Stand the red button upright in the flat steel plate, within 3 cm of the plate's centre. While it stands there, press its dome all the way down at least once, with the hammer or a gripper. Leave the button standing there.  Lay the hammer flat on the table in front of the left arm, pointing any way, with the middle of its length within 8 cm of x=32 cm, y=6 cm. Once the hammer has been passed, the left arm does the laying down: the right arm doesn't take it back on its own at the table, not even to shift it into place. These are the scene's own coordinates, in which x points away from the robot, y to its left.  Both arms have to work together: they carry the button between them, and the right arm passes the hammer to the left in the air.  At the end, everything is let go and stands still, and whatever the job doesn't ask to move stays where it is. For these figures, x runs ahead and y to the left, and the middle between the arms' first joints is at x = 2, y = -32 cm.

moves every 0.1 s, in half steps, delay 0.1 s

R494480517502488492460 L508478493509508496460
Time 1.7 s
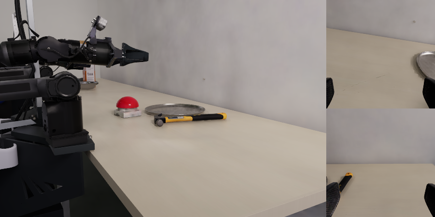C510 R482495449592508538538497407100 L410508588583527549553487416100

R487458536501478485460 L517454484521516490460
R476438553504466475471 L525426472534526481471
R469422563505460467490 L529404465542532474491
R468432569504458470500 L528400458545534473500
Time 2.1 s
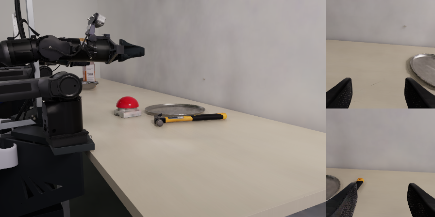C510 R479489456585498553553496415057 L413501584590516541542495409056

R469448572498458477500 L527404455547534474500
R479494577486462493500 L539446457539532493500
R492530583474466507500 L551484461531530509500
R496564583465468516500 L560532465523528530500
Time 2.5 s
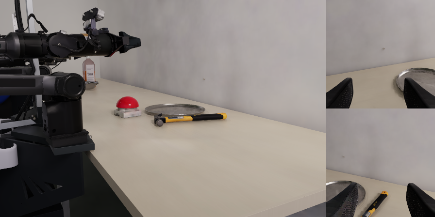C510 R475488469570500571571490430056 L419493577597505525524514404056

R494580582462470519500 L565562468520526541500
R486590578462468519500 L562582466518528545500
R479596577462468519500 L559588463516530544500
R469600572463464520500 L548594453511536541500
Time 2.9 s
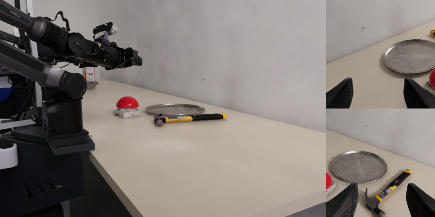C510 R473505482555527579583485447056 L429507572594531513504527404056

R461600570465464521500 L540600446504542540500
R455588580474460521500 L531598435495546538500
R454576591479458519500 L523598427487548536500
R457560604492460516500 L528576427478546527500
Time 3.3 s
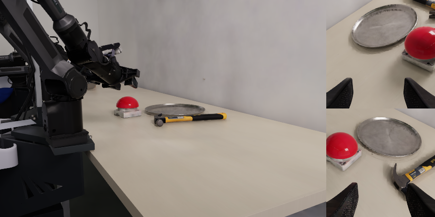C510 R467523493533550580594488468056 L433526562583555490473526407056

R457554608496460516500 L536556433470542519500
R464544598504466515500 L538536443468536511500
R468534587507472513500 L536524451470530505500
R473526567508478511500 L530514463475522501500
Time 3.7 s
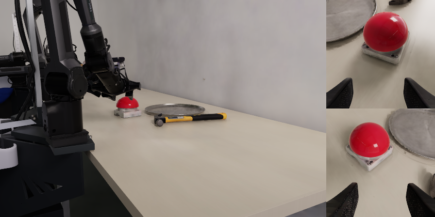C510 R461533508512555582599497488056 L437536552571561464451507413056

R478520552507484508500 L524510474479516501500
R488510532506490505500 L516504486487508500500
R493502519504494502500 L510498494492504498500
R496498512 L506496496
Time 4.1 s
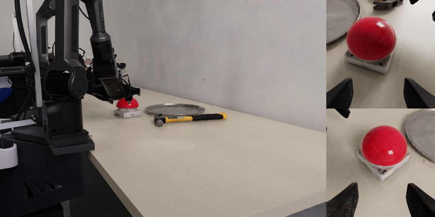C510 R458536514505554584600500494056 L439538549568558455445500417056

R498498508 L507496499
R498498508 L506496501
R499498506 L506496501
R497498505 L504496500
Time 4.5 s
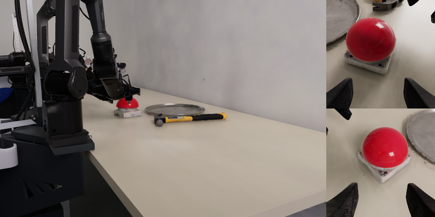C510 R458536514505554584600500494056 L440538549568557454445499417056

hold
hold
hold
hold
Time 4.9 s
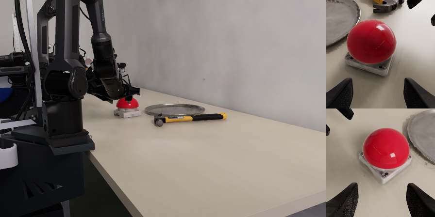C510 R458536515504554584600500495056 L440538549568557454445499417056

R507520521 L520520496
R510536538 L536534491
R512532535 L535530493
R512528533503502499500 L533526492
R512526529 L531524491
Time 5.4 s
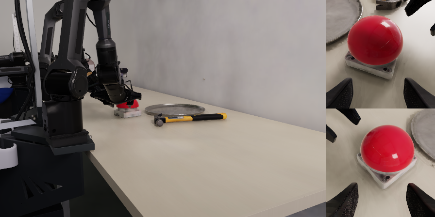C510 R459541520503554584600502496056 L445543548568557454446497416056

R512524529 L530524490503500499500
R512520524 L524520492
R510512516 L514514494
R506508514 L513510493
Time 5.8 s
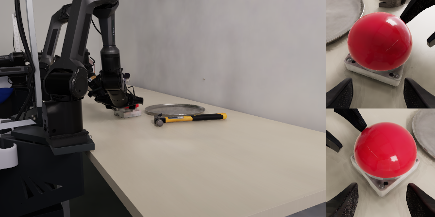C510 R460545524502553585600503495056 L449547547568558455446497416056

R506506514 L513506491
R505506516 L514506489
R506506514 L514506489
R506508514 L513506488
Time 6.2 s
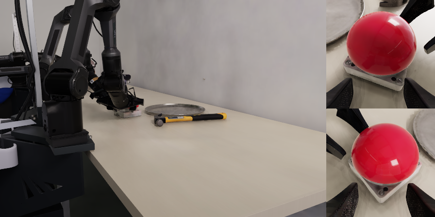C510 R460546527502553585600503496056 L451548546568558455446497416056

R507508513 L512506490
R507506508 L508504493
R505504503 L504502496
R504502500 L502500496
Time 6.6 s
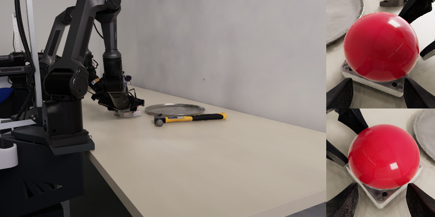C510 R460547529503553585600503495056 L453549545568558455446497416056

R503502499 L500498496
R504500497 L500498496
R504500497 L500498496
R503502499
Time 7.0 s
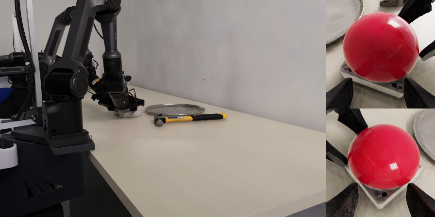C510 R460547529503553585600502495056 L453549545568558455446498416056

hold
hold
hold
hold
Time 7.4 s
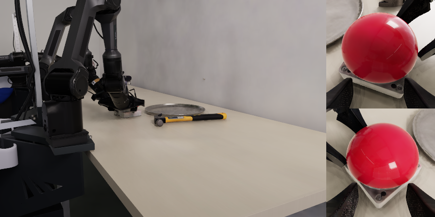C510 R461548529503553585600502495056 L453549545568558455446498416056

R492492512505496498500 L502496487499504497500
R484484523510490498500 L506490474498510495500
R477478529513488496500 L505486467496514491500
R472470533516484495500 L507482463495516488500
R467464535518482496500 L508480462496516487500
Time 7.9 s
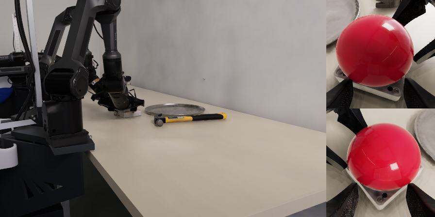C510 R460548530503553585600501496056 L453549543567557453444498417056

R465460538521482495500 L508476457496518487500
R468452533521484495500 L509466464496516487500
R470440534521484495500 L509456464496516485500
R471420535521484495500 L513436464495516484500
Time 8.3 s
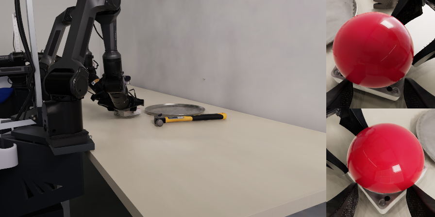C510 R460547530502552585600501497056 L453548543567557453444498417056

R471402535522484496500 L514418462495516484500
R477394533520486496500 L517408466494514486500
R482392531518486496500 L519404471494514486500
R479412532518486496500 L515426470495514488500
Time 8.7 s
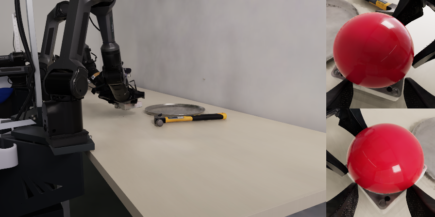C510 R461538531504552585600501495056 L454539543568556453445498417056

R475434532518484496500 L512448468495516488500
R471450530518484496500 L507464468496516487500
R471454530519484494500 L507468468496516487500
R473452531521484495500 L509468469496514485500
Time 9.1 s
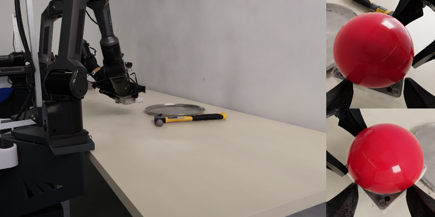C510 R461535531503552585600501495056 L455537543568557453444497417056

R473452531521484495500 L509466469496514485500
R473452531521484495500 L510468467496516485500
R473452531521484495500 L509468469496516485500
R488452537519484494500 L525466472496514487500
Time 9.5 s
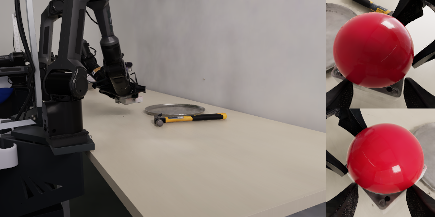C510 R462535531503552585600501496056 L455537543568557453444497417056

R504450542518484496500 L542464479496514487500
R528454552518484496500 L565466486496514487500
R539462556517484497500 L580472489495516488500
R518466549517484497500 L558476482496516491500
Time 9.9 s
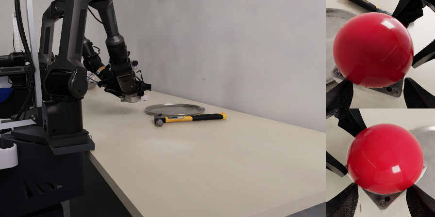C510 R470534534504551586600500495056 L463535546569556453445498417056

R518468549514482498500 L559478480495516493500
R525470553514482498500 L567480482495516493500
R521470551514482498500 L566480480493516492500
R524470555513480500500 L569480479493518492500
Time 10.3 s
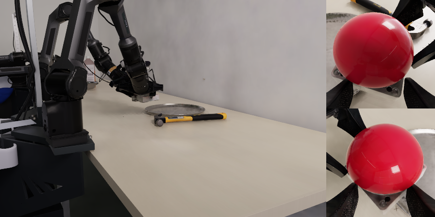C510 R481534538504551586600501494056 L474536550568556453445498417056

R527472558512480499500 L573482479495518493500
R515472555512480499500 L564482474495518493500
R511478555513480500500 L562486471495518493500
R512486557513478502500 L564494467495518493500
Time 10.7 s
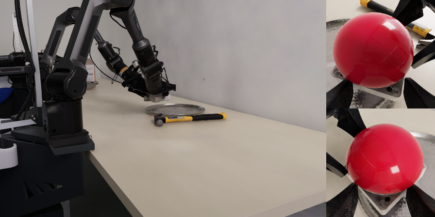C510 R492535542504552585600501494056 L485537554568556453444498417056

R512492560513478502500 L566502466495518493500
R508494560513478502500 L564504463495520493500
R484486550513478500500 L539496454495520493500
R476488548513478502500 L533496452495520493500
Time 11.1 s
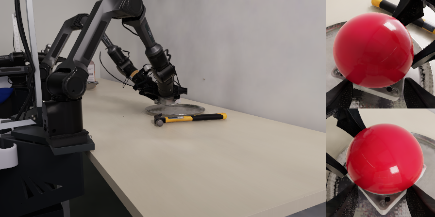C510 R502540546504553585600501494056 L495541558568556453445497417056

R471488548513478500500 L531498451495520493500
R468484546514478503500 L526494448495520493500
R460486545515478501500 L517496444495520493500
R453488544515476501500 L513498444495520493500
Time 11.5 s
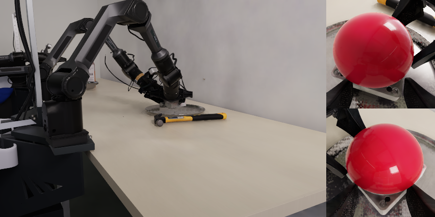C510 R507543547504553585600501494056 L500545559568557453445497417056

R448484541515476501500 L509492442496520491500
R446482540515476501500 L505490440496522491500
R444480539514476498500 L505488437496522491500
R444480539514476498500 L505488437496522491500
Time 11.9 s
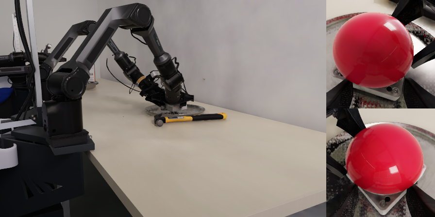C510 R507546548504553584600502494056 L500548559567557453445496417056

R440480539514476498500 L503488437496522491500
R438480538514476498500 L501488436494522490500
R437482540515476501500 L500490433494522490500
R436480539515476501500 L500488433494522490500
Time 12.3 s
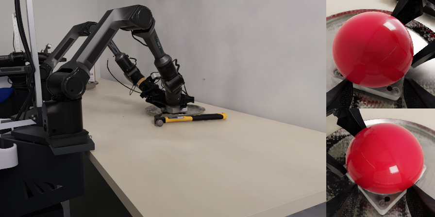C510 R508548547504554584600501495056 L501549559567557453444497417056

R436478539515476501500 L498488432493520492500
R433474540513476500500 L497488434492520494500
R433474540513476500500 L497488434492520494500
R433474540513476500500 L497488434494520495500
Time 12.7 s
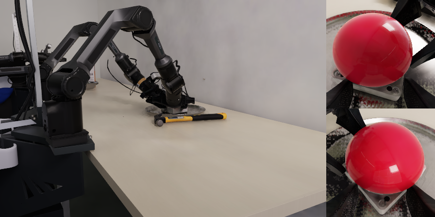C510 R508548547504553585600501495056 L501549559567557452444498417056

R433474540513476500500 L497488434494520495500
R433474540513476500500 L497488434492520494500
R433474540513476500500 L497488434492520494500
R450478529511482501500 L498490454496514496500
R469482518508488502500 L499494475496508498500
R485488504504494500500 L499498497500502500500
R503492490502500501500 L496502521501496503500
R504490475 L486498529501494503500
R504486462502500501500 L475496537501494503500
R500466446499504502500 L475474532
R500450437497506501500 L481454524
R498440436493520501514 L488436514502494501460
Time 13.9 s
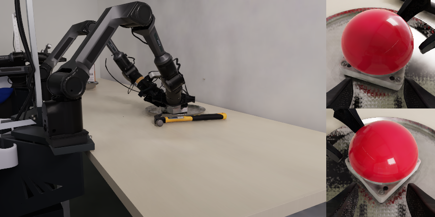C510 R508544541505553584600501494056 L498546563568558454445498417056

R502442438486534502514 L492428512501488503460
R504454439479550505507 L500442509500470504460
R505464442478560509500 L507458508501454507478
R499476444479562512500 L513474502499442511500
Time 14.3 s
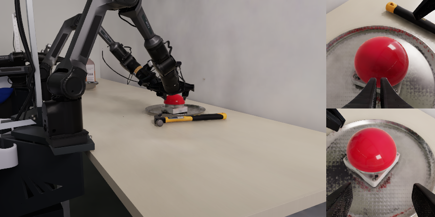C510 R509534532524561576596499471070 L499534563573557462454499411000

R501484440479564516500 L517478502496434512500
R502494438478564521500 L516480504493432514500
R500502437479564523500 L514484507492432516500
R499512439480562526500 L513486506486434520500
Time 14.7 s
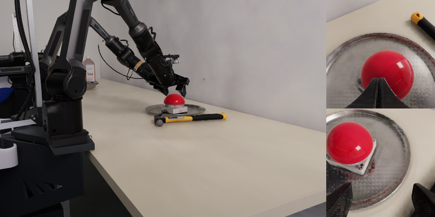C510 R510531524542571556581500441070 L502531561577562487487495401000

R497514443479560528500 L514482507481434520500
R499516448481558529500 L515482505477436520500
R497518452480556530500 L513486502473440522500
R497522456482552531500 L509498500469446527500
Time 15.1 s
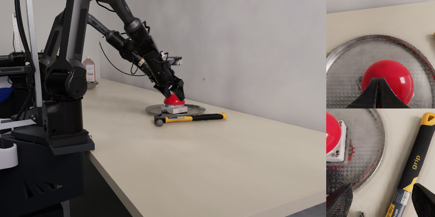C510 R510533516545583533557502418070 L506527560573568506522484404000

R495532457482550531500 L505508498465450529500
R492534462483544529500 L503512495465456529500
R494532468485538526500 L502512492463460529500
R495526475487530521500 L502512492467468526500
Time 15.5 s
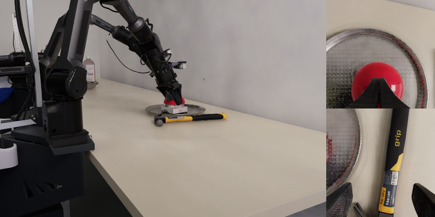C510 R508537510537592515535501406070 L508527559561579509549471418000

R496522480492524516500 L499512493468474524500
R501514485495516511500 L496512498475480519500
R504508488497510505500 L496510503481486515500
R505504489499506502500 L497508510490490511500
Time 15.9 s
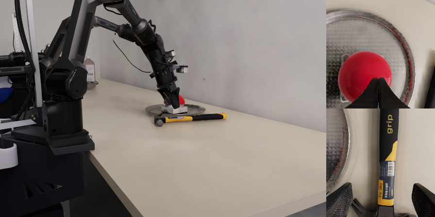C510 R507540509532594509527500404070 L509528555553585502561464429000

R505504489 L496506513496494507500
R505504489 L496506513499496506500
R505504489 L496506513
R504504491 L496506513
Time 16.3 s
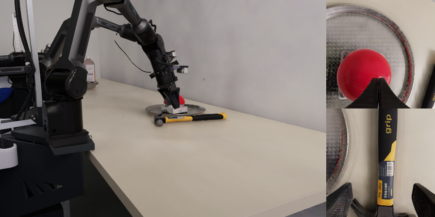C510 R508540509532594509526500404070 L509528555552586501562464431000

R501504494 L496506513
R500504496 L496504512
R499504497 L499502506
R499504497
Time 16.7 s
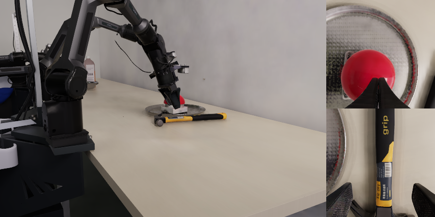C510 R508540508532594509525501403070 L508528557550587502564465431000

R499504497
hold
hold
hold
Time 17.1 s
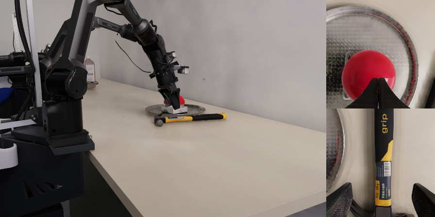C510 R508540508532595508525500403070 L508528557550587502564465431000

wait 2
R506512501498500499493 L510510498
R512526499498500499493 L520520496
R515534501498500499500 L520526496
R519536503 L515530496
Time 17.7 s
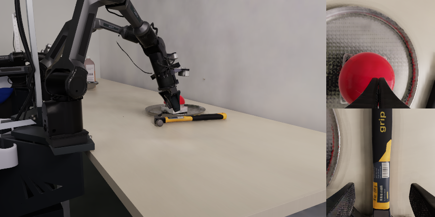C510 R509544507531595506525498403063 L510531557550587502564465431000

R518532505498498499493 L506530496501500503500
R515528505501498498493 L502530496500500504500
R513522509 L492542498501500507500
R514514512 L483554498501500512500
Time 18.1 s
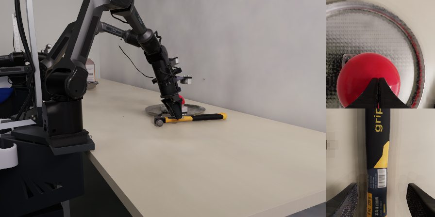C510 R511550507531595505525497403057 L511535557548588502565466432000

R511512510 L479564498500500513500
R511508510 L474572498501500516500
R509506509 L470580498502500519500
R509504509 L464586500501500521500
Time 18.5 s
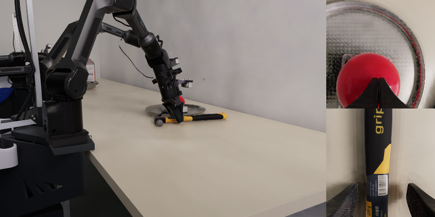C510 R511553507531595505525497403057 L511536557548588502565466432000

R509502509 L462586499502500523500
R509500509 L460586500502500523500
R508500511 L457590501501500525500
R508498511 L457594501501500525500
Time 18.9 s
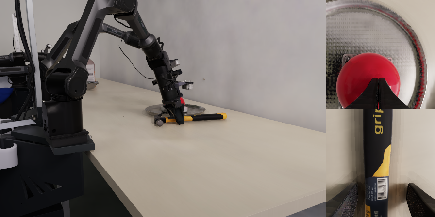C510 R512554507531595505525497403057 L511536557548588502565466432000

R508496511 L453598499502500528500
R506498510 L453602501502500528500
R506496510 L453600501502500528500
R506496510 L453600501502500528500
R507496508 L453600501502500528500
R505498507 L453600501502500528500
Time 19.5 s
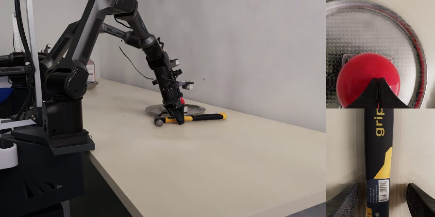C510 R512554507531595506525497403057 L511536557548588502565466432000

R503498504 L453600501502500528500
R501498503 L453600501502500528500
L453600501502500528500
L453598501502500528500
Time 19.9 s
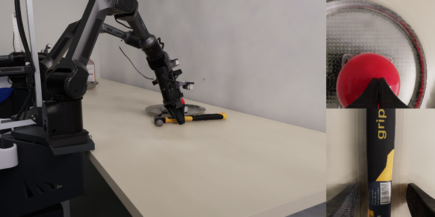C510 R513554508532595506525498403057 L511536557548588502565466432000

R502498501500500500460 L459580502502500523500
R502498501500500500460 L464560500503500521500
R500498500500500500460 L470536501502500519500
R499500497499500502476 L476512499500500513500
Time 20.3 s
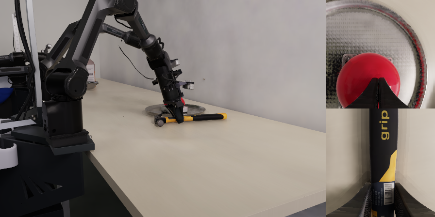C510 R513554508532595507525498403025 L511536557548588502565467432000

R498496499499500502476 L482488500500500509500
R498492499500500500476 L488468501499500506500
R495470502 L486452502496498504540
R490448506 L485432504492496498540
